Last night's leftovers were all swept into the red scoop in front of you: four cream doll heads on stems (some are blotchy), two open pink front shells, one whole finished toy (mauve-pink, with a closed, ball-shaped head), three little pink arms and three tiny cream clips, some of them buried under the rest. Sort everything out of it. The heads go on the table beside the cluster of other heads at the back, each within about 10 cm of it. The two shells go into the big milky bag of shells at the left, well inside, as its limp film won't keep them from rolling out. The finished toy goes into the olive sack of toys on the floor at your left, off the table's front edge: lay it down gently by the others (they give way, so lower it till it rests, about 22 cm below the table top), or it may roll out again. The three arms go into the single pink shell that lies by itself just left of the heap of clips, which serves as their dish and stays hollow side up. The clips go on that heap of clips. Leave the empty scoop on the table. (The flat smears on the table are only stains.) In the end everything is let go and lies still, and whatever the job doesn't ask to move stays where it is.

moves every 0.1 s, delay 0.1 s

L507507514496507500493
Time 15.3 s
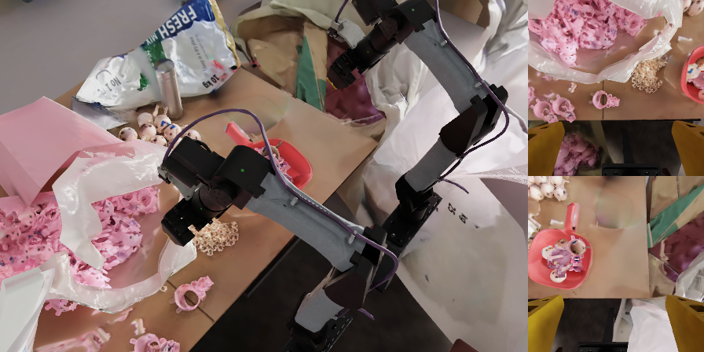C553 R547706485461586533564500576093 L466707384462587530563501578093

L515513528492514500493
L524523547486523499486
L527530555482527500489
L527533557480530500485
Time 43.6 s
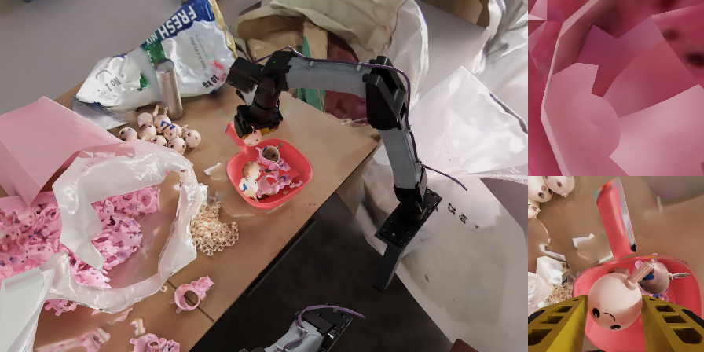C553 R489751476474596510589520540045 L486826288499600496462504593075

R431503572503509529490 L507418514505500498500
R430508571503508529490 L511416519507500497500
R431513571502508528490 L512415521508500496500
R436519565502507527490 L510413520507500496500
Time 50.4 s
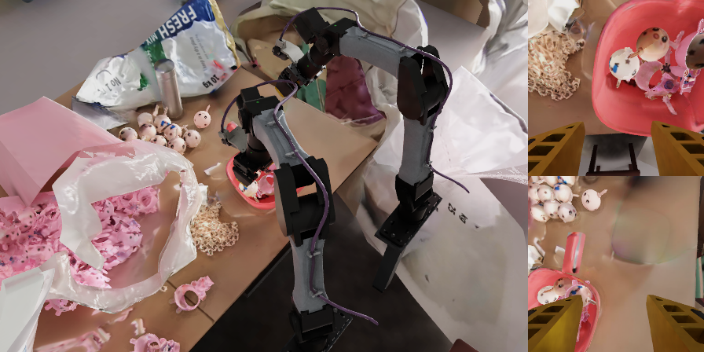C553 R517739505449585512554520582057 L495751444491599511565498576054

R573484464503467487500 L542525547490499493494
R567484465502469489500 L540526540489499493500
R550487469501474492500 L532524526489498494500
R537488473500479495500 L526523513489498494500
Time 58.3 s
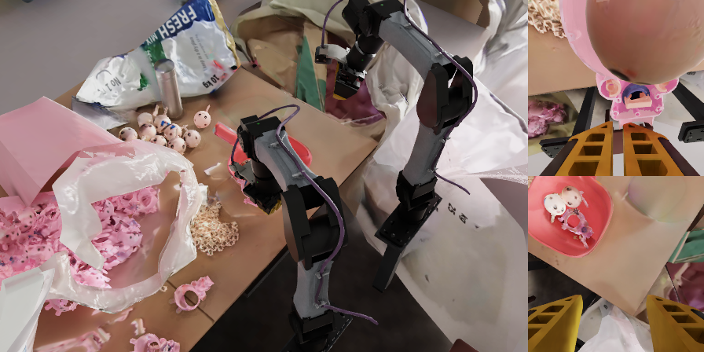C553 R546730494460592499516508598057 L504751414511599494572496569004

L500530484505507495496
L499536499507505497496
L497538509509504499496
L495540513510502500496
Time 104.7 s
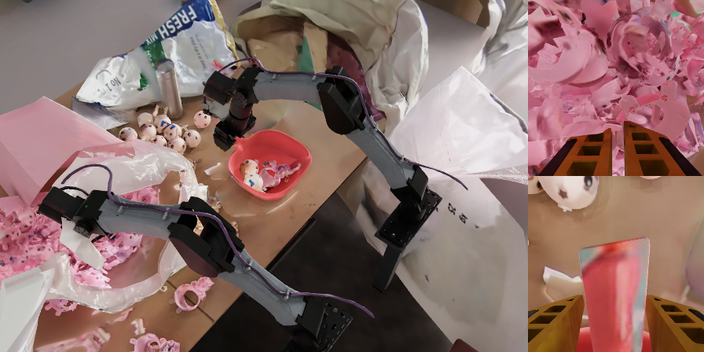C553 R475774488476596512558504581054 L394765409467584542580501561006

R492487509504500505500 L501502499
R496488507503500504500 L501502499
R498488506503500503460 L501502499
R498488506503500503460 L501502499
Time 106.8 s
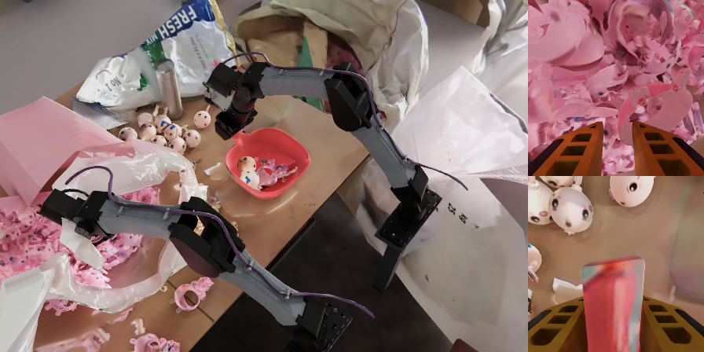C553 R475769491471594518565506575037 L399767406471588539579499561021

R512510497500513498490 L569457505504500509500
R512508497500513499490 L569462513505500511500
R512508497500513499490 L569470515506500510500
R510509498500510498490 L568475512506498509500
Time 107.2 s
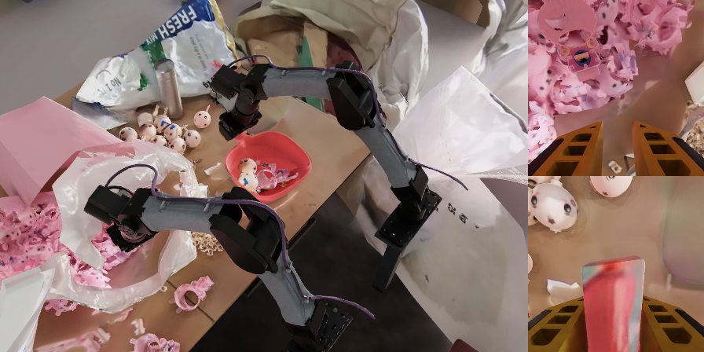C553 R478769491473594520573506568037 L426761404474589538580498559021

R506510498500507498490 L568476510506497508500
R505511498500504498490 L557479517501504510505
R504511497500503498490 L546481523497512512505
R504512497500503498522 L534488529493520512508
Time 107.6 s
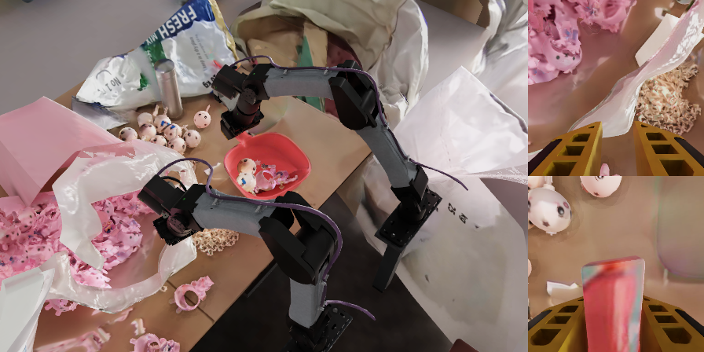C553 R479768492474594522576507564037 L449757408473588539583501555025

R504512496500503498522 L533495527490526511506
R504510496500502498520 L533497526488531509509
R502508498 L534497527488535508506
R504494495 L533497530488536508509
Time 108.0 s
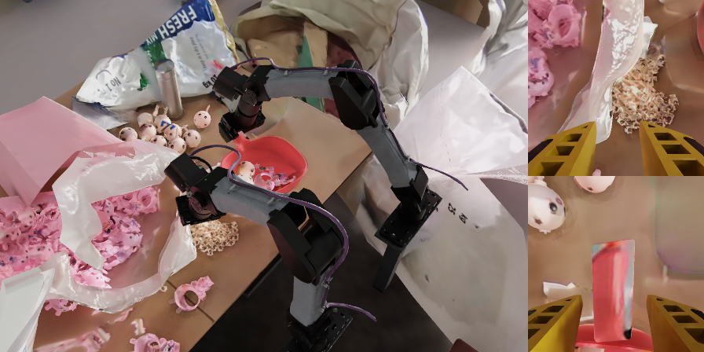C553 R480770491475594522578506562057 L460757418477590537595512530036

R506480492 L534499529488537507506
R516466491500496499500 L535500528487538506509
R526456491499492498500 L535500527487538506506
R547457495499485496500 L536501526487538506509
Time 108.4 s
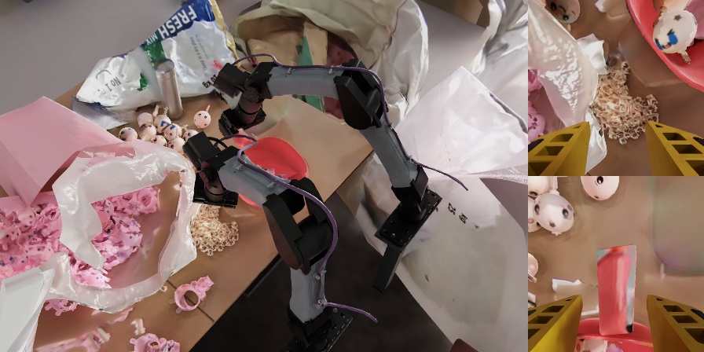C553 R481763490472593524578507563057 L470758429486593533598518491047

R564464497498478495500 L538501525486538506506
R579475500497474494500 L538501524486538505509
R582480503497472495500 L537501523486538505506
R578482500497469496500 L537502522486538505509
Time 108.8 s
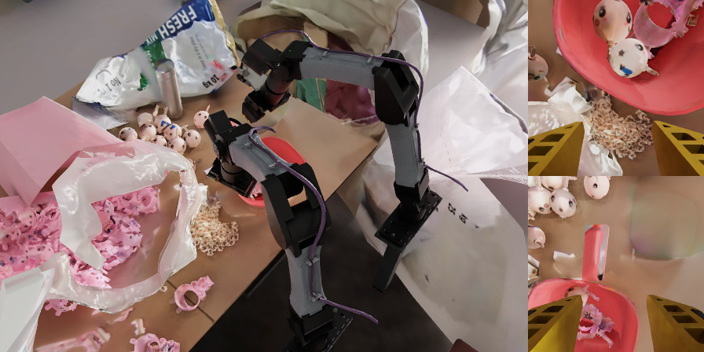C553 R499747492468592523568506573057 L480759441492596526585520452058

R574482495496467497500 L538503520485538505506
R572482492495465497500 L538503519484539505509
R574483490495464497500 L537502518484539505506
R569485487494465498500 L536502515485538503508
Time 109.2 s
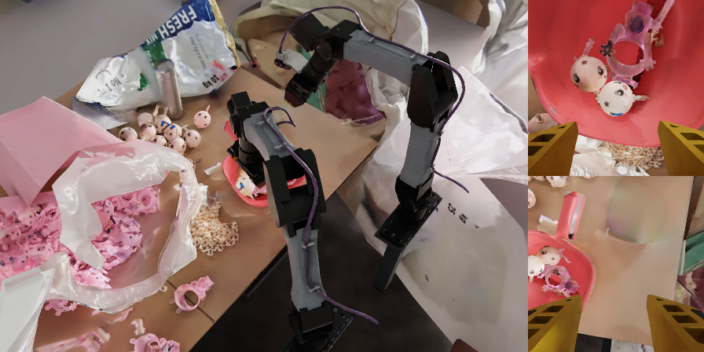C553 R523736497463591518550503587057 L491761452496599517559516421069

R564487484493467498500 L534502511485536501506
R546490481492471499500 L528501504487529500505
R531489481493475501500 L522500498489523499500
R514490483494481503500 L515499491491515499500
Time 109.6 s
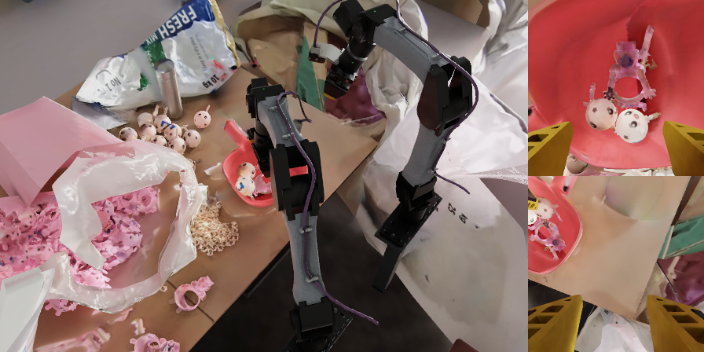C553 R544732498463593509530502595057 L500762461498600509530509405077

R505494484494486503500 L510498489493509499500
R500495486494491503500 L508498489495505499500
R499495488494494503500 L507498491496503499500
R499495490494495503500 L507499492496503499500
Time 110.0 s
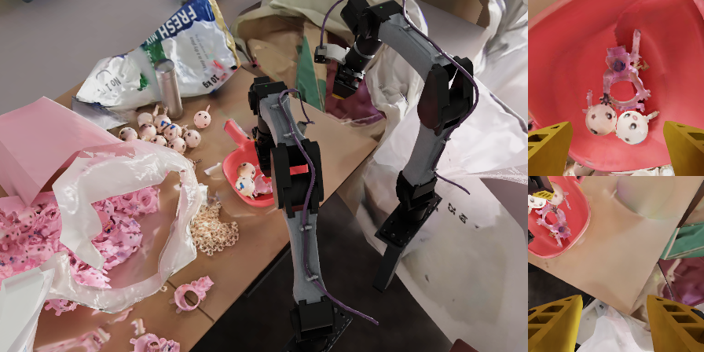C553 R546731497463593505520503598057 L501762460499600505522505403078

R499495491495496503500 L507499492496502499500
R499497493495497503500 L506498494497502499500
R500501495495498502500 L505499496
R500502497496499501500 L503499498
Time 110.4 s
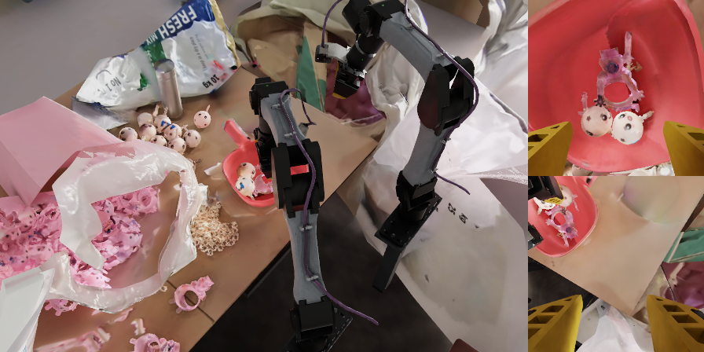C553 R546729495460592502517505598057 L502762459499600502520502402078

R499503499
R499504501
R499504502
R499504502
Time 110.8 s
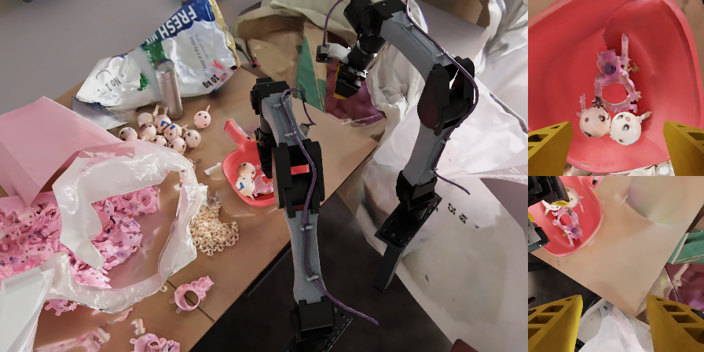C553 R546729494459591499516508598057 L503762458500600501519501402078

R500502502
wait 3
L496508500501501500500
L493517500501503500500
L491521500501504500500
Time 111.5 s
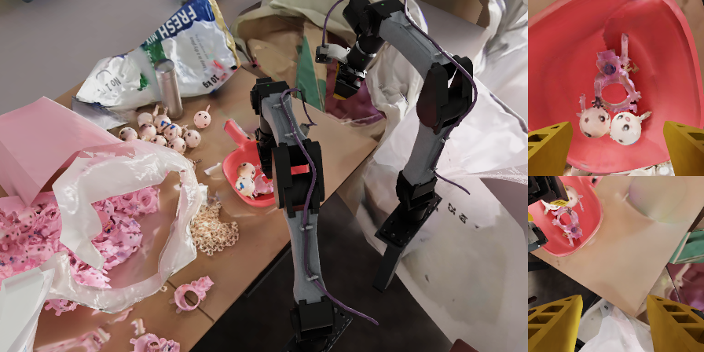C553 R546730494459591499516509598057 L503763458500600501519501402078

L489519503502504501500
L490511506503503501500
L490507505503501501500
L490520503
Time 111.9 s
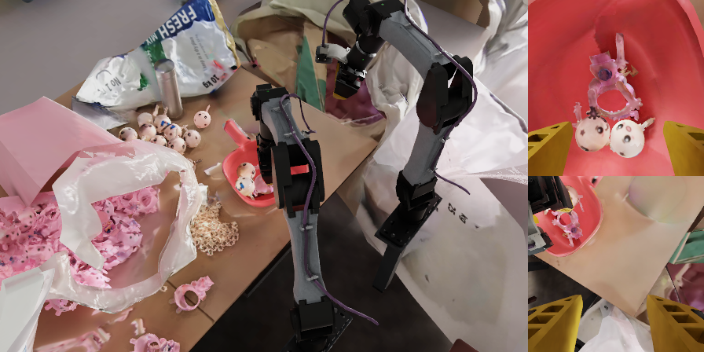C553 R546729494459591499516508598057 L503767458500600500513500401078

L491534502
L491539501
L490536505502498501500
L490530507503498501500
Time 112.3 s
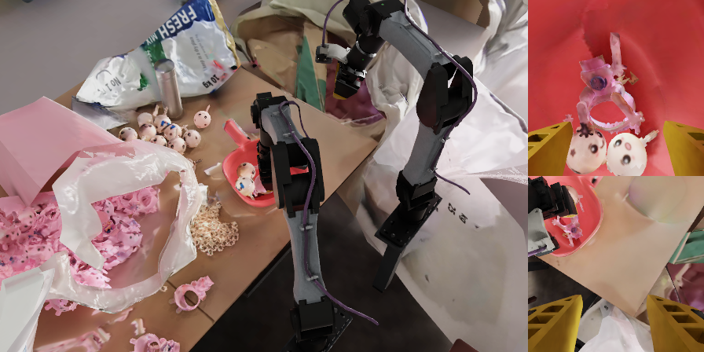C553 R546729494459591499516508598057 L503774457500600499513499401078

L490528505503498501500
L492527499
L493524493497498499500
L494521488494498499500
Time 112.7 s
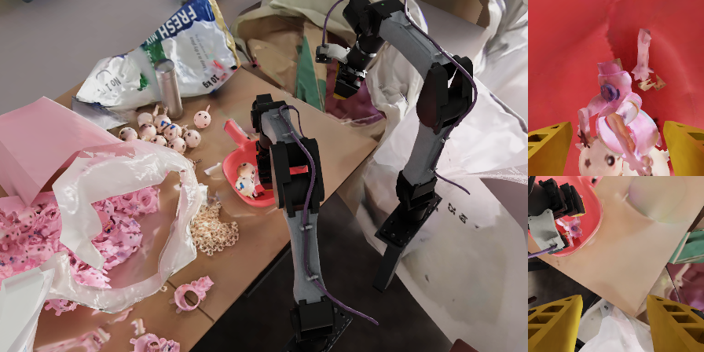C553 R546729494459591499516508598057 L502777462499600508512508401078

L494519486493498499500
L494519486493498499460
L494519486493498499460
L494521484492498499460
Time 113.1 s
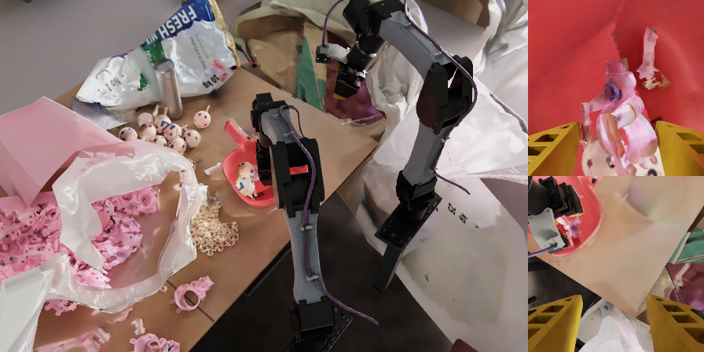C553 R546729494459591499516508598057 L502776463498600510512510401051

L495522482491498498460
L495510488495498499467
L495510489495498500468
L495510489495498500468
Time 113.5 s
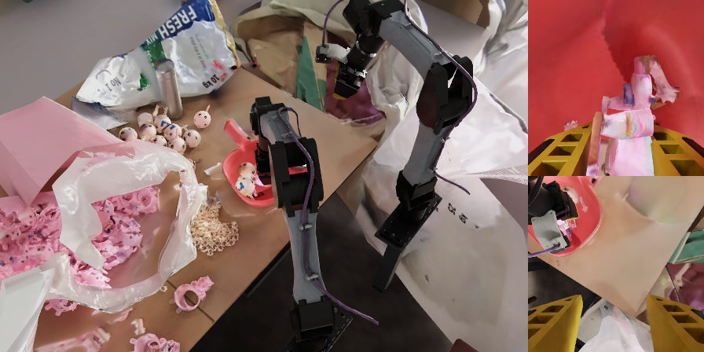C553 R546730494459591499516508598057 L502779461499600506513506401032

L495510489495498500490
L497501489495498499490
L500492490495498499490
L501476491495499500490
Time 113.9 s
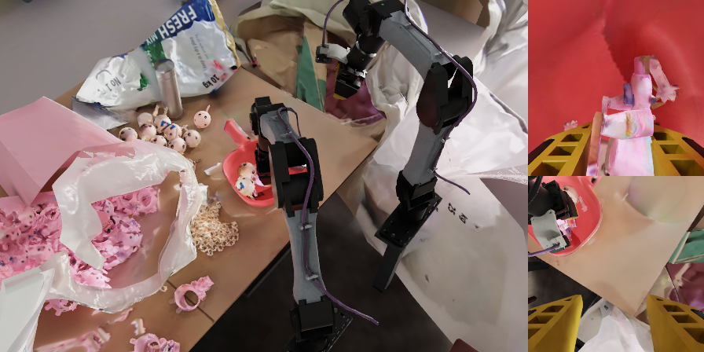C553 R546730494460591499516508598057 L502779461499600506513506401032

L501461492496499500490
L500448498
L500441502
L500448501
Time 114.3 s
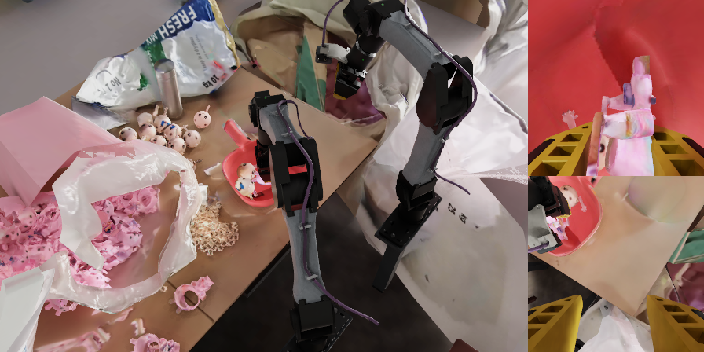C553 R546730494460591499516508598057 L502772459501600500513500401032

L501457500
L501472498
L501481499
L500485502502499502490
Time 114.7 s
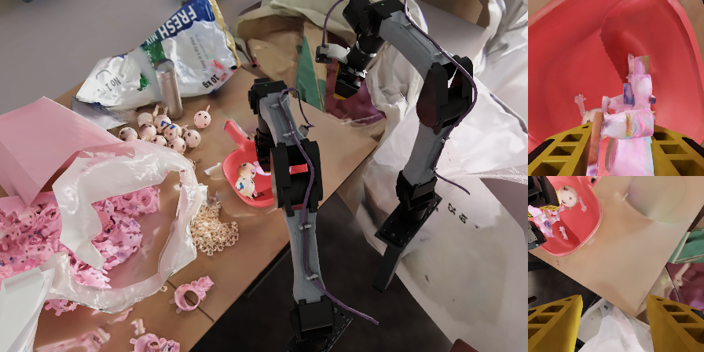C553 R546730494460591499516508598057 L502763458501600499513499401032

L500485505504499502490
L499485507505499502490
L499486507505499502490
L499487507505499502490
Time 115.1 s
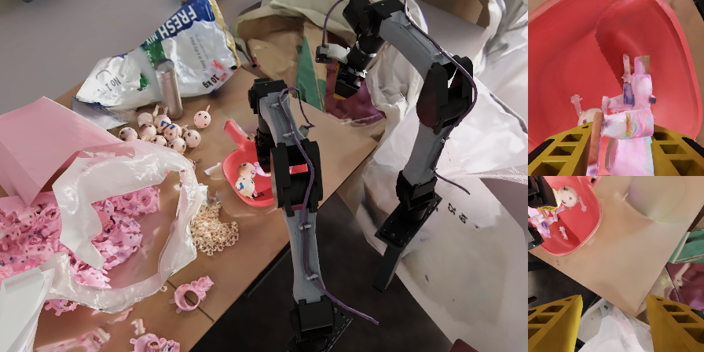C553 R546730494460591499516508598057 L502762457501600498513498401032

L500489505504499502490
L500492503
L499493502
L500493502
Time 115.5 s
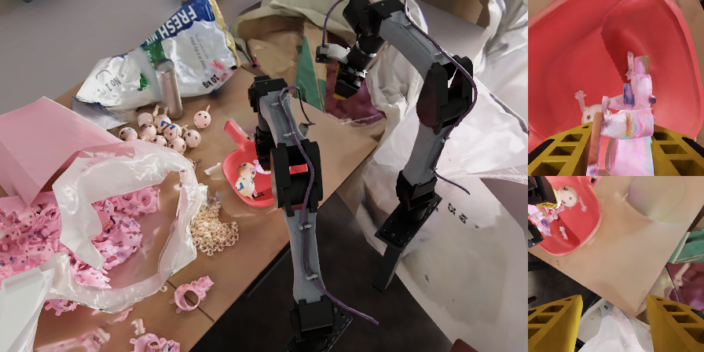C553 R546730494460591499516508598057 L502761458500600500515500401032

L500493502
L500493502
L500493502
L500494502
L500497502
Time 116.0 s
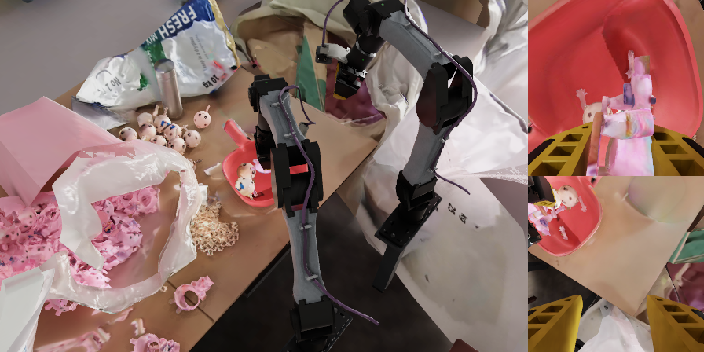C553 R546730494460591499516508598057 L502760458499600501515501401032

hold
L500501501
hold
hold
hold
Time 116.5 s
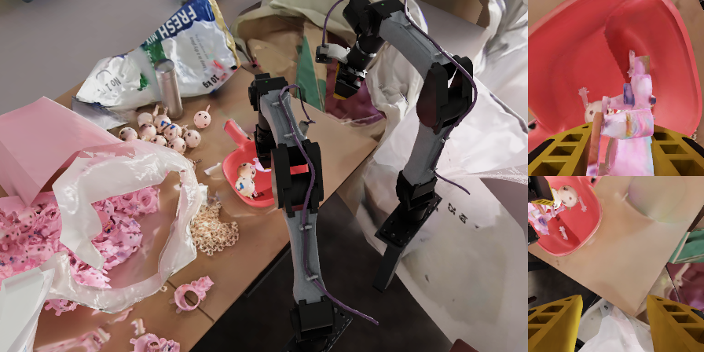C553 R546730494460591499516508598057 L502759458499600502515502401032

hold
hold
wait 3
R487507491499509500500 L488500488503494501490
R475514483498517501500 L476498477507488503490
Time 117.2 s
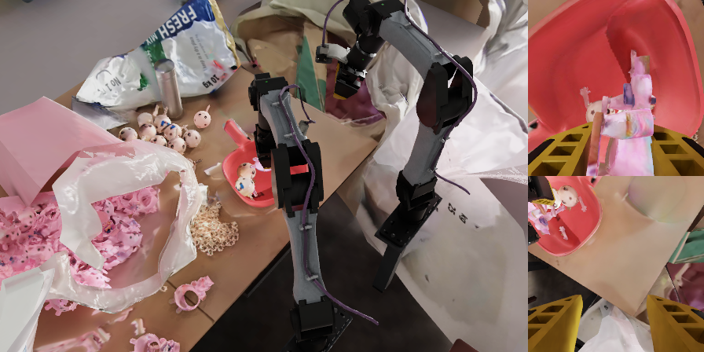C553 R546730494460592499517509598057 L502759458499600502515503401032

R460523472496528502500 L459493462513479506490
R450523466496536503500 L441487460521471509490
R446520470497543506500 L432487460526467508490
R444520475498548509500 L430488464529467506490
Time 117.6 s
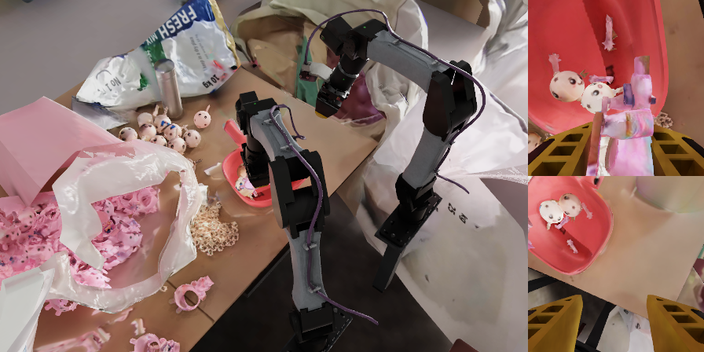C553 R535739483463593500536514592057 L492757441494599510534512407032

R445522477498551510500 L432490466529468504490
R444521478498552512500 L434491466530470503490
R443519479498552514500 L437490467531472502490
R442522479497552515500 L438488466532473502490
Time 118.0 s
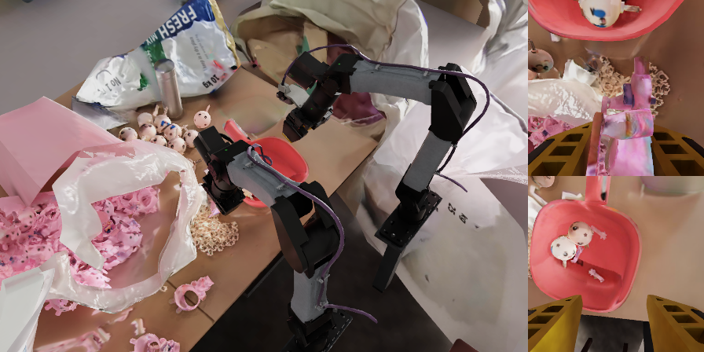C553 R518747469463592511568519571057 L470755422481594529564534431032

R445527480496550514505 L436488474527480501490
R448528480496548514505 L433489480523486501490
R460520487498540513500 L431499511517495501490
R469511493500533512500 L429509536511501501490
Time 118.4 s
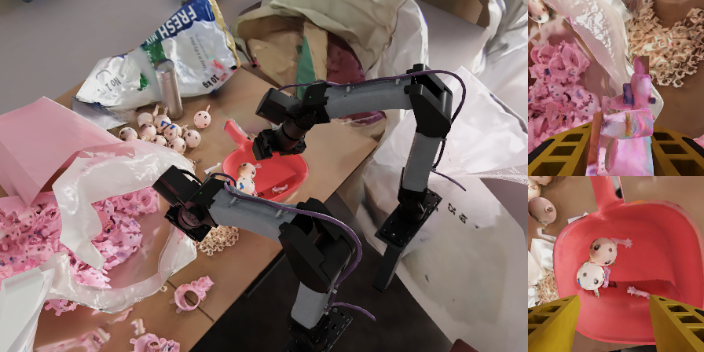C553 R502757459464591521589527537062 L450752407469586541578548460032

R479498502502523511500 L426516555508505501490
R484491505503515510500 L427518557506505502490
R489490505503509508500 L428518555506504502490
R491492503503505506500 L430519553505504502490
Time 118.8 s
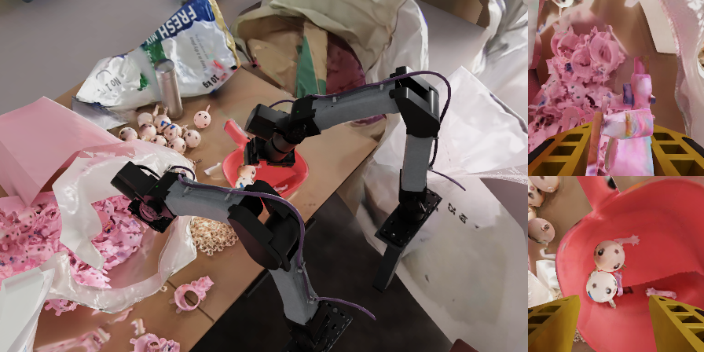C553 R498760457465589527593532517062 L427757418468584545579550463032

R492493502503503505500 L443527545504504500490
R492493502504502504500 L457536537502504497490
R493494501503501503500 L480542522500503495490
R495495500502500502500 L493544514500503495490
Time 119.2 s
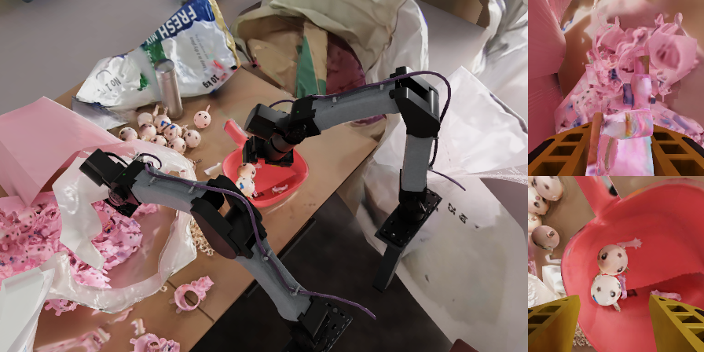C553 R496759458463588530593534515062 L407761431464580547576555465032

R497497500 L502540508500503495490
L502538508501503497490
L501536509501503497490
L501533509501503497490
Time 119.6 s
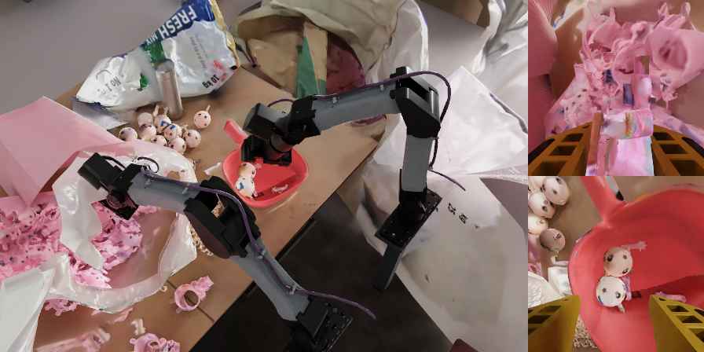C553 R495758458462587531592535515062 L406766431466582547577553464032

L500527509502503498490
L500524509502503498490
L501524509502503498490
L501522509502503498490
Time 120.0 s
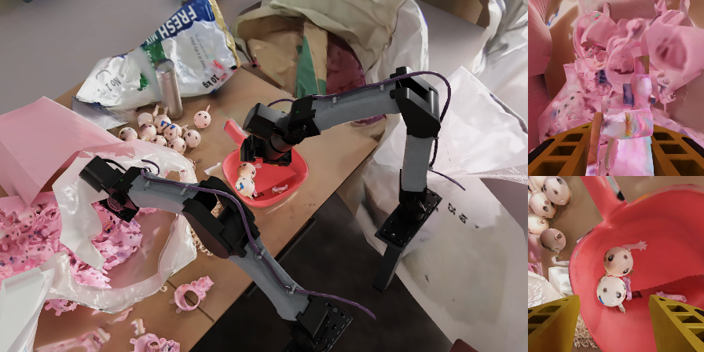C553 R495758458461587531592536515062 L406768431466582547577553464032

L502521508501503497490
L503515505500503498490
L502506504
L502504503
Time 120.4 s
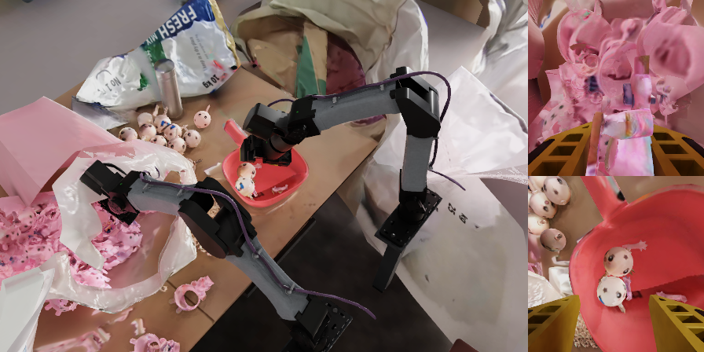C553 R495758458461587531592536515062 L406772433468581548577552463032

L502504501
L502504500
L501503499
L502503499
L501503499
L501502499
L502502499
L501502499
L501502499
L502502499
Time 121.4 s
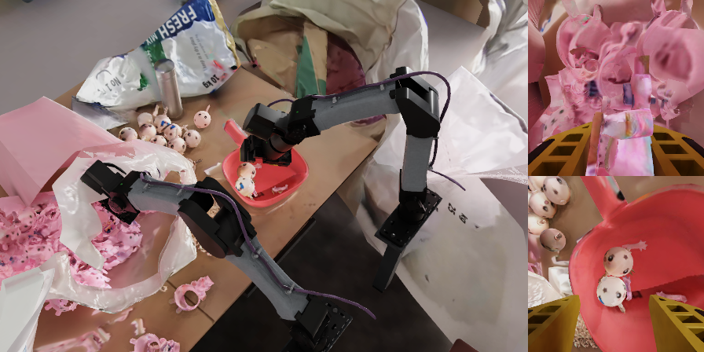C553 R495758458462587531592536515062 L406773434468581549576553462032

L502502498
L501502498
R496516505 L501502498500499499517
R491531511 L502502498500499499517
R484544517 L502502499500500499515
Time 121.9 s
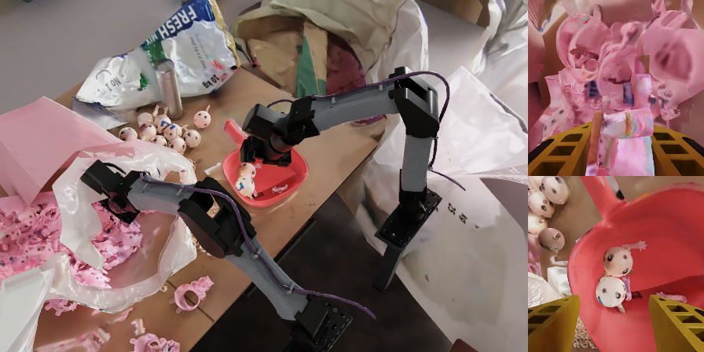C553 R495760458462587531593535515062 L406774434469582549577552462040

R480550519 L500497499
R484543520 L503480493
R488533518501500503500 L507467485
R491522514501500504500 L525457474
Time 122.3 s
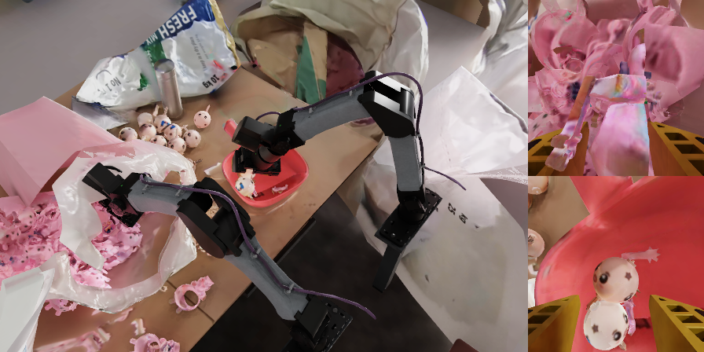C553 R489774462464588530593533515062 L408776433472583547578549461048

R492518512501500504500 L539446467502499504500
R497514509 L549439464504500506500
R501511508 L549438465505500509500
R503507506 L550444465506499510500
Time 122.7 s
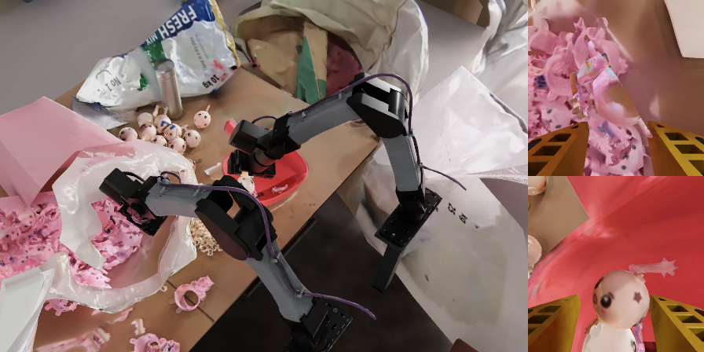C553 R486778464462587531592535515062 L426770422477587544581542459048

R504506506 L552451466506499510500
R505507506500500500460 L547455469506497508500
R506507506500500500460 L541457472506494506500
R505506505500500499460 L525463481505483499500
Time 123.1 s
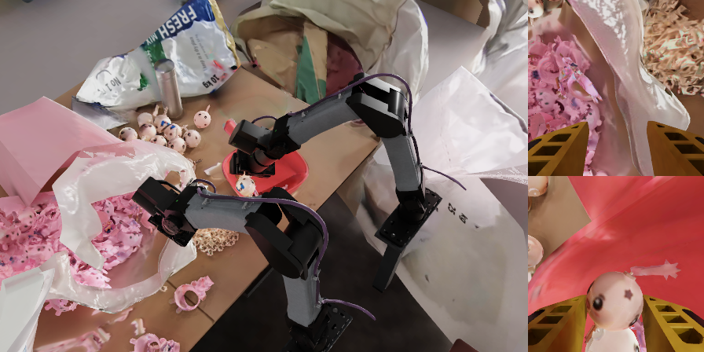C553 R485778464461587531592536515045 L446760410475585546580545461048

R505506504500500499460 L517473485504474492500
R506506504500500499460 L510480489503467486500
R506506504500501499460 L508481487502463484500
R506496503 L505474487502459487500
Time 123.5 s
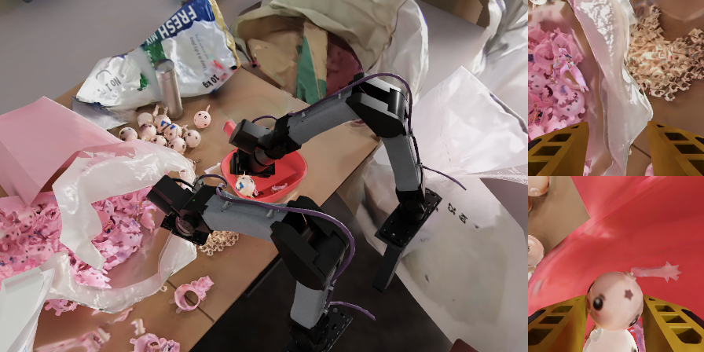C553 R485778464460586531592537516045 L454756407476587542591535479048

R506486503 L503471488502458489500
R507472503 L504471487502457490500
R507457503 L504470486502456490500
R505443503 L504470485502456491500
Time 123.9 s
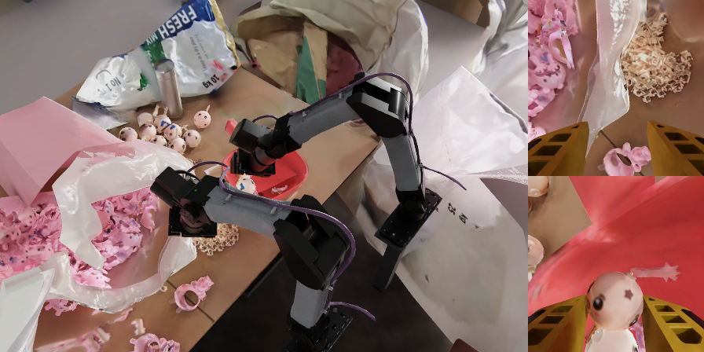C553 R486778464461587530592535516045 L457755405479592532597518514048

R502431501 L504470485502456491500
R503438500 L505471485501456493500
R507451499 L506472485500455494500
R510470498 L506473485500457495500
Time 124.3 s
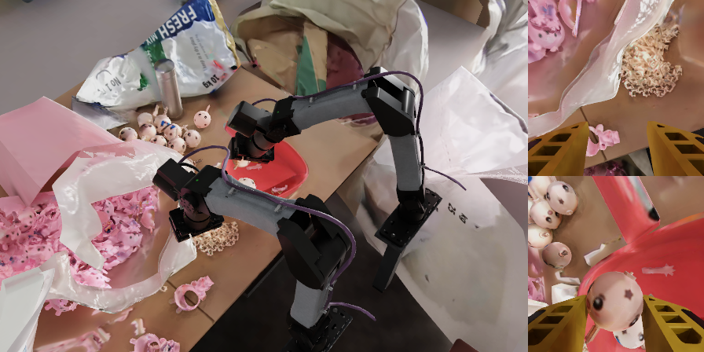C553 R484763465460586531591537515045 L460751402481595523586505551048

R510480499 L505474485500459496500
R508481499 L502477486500466499500
R505480500 L500479488499473501500
R503479500 L497482491499482503500
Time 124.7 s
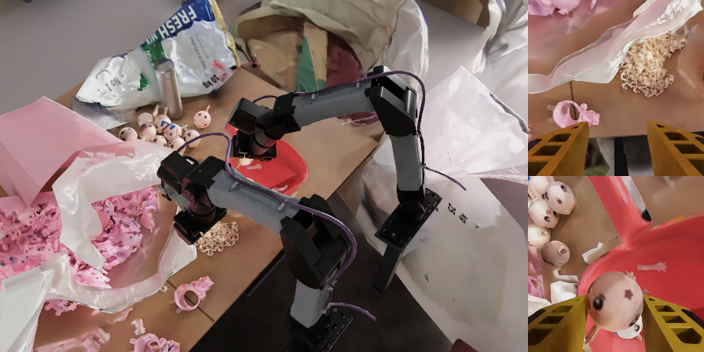C553 R486762465463588530593534515045 L463748400483597516564498577048

R502478500 L495482493500489505500
R501479500 L493483495500493506500
R500484501 L493484495500496506500
R501493501 L492484496500497507500
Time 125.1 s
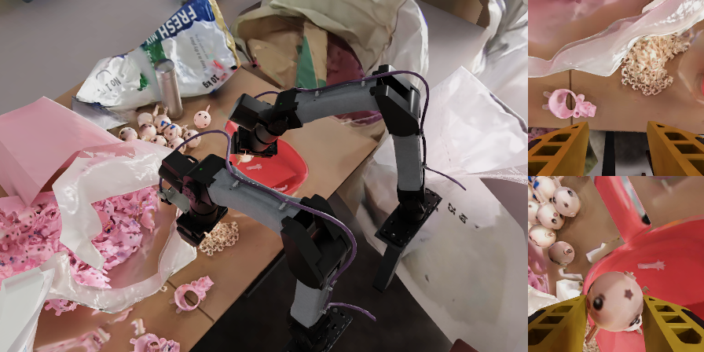C553 R486758465461587531592536515045 L464748399485598514556497583048

L492484496500497507500
R501504500 L493485497501498506500
R500503501 L495488497501499505500
R500503501 L498491498501499504500
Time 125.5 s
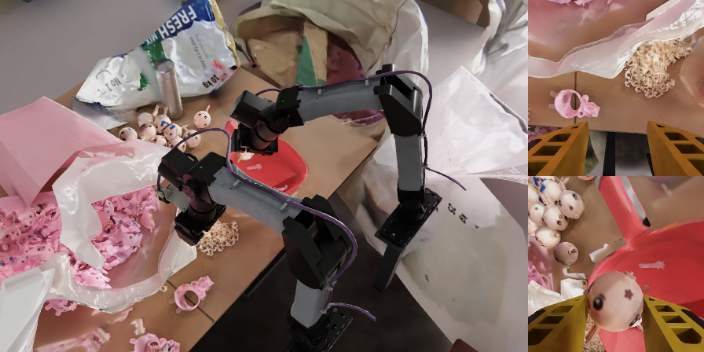C553 R487756465461587531592536515045 L463745399481597513554499584048

R500503501 L499495498
R500503501 L499498499
R500503501
R500503501
